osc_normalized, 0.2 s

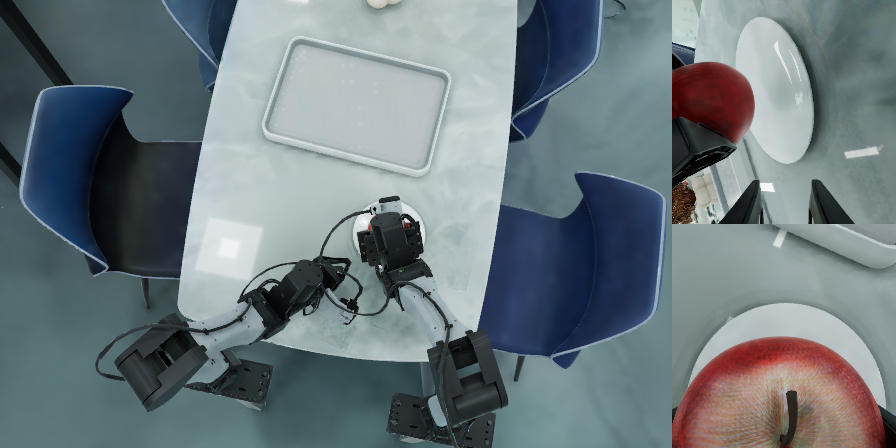R 351 -48 86, 63 18 -76, 36 -93 8, 79. L 256 26 80, 66 -50 -56, -45 33 -83, 25. Camera -116 -38 1499, 31 7 -95, 21 -98 0

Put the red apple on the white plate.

[0.001, 0.006, 0.002, 0.006, 0.002, 0.001, -0.40, 0.003, -0.001, -0.001, -0.003, -0.002, 0.004, 0.49]
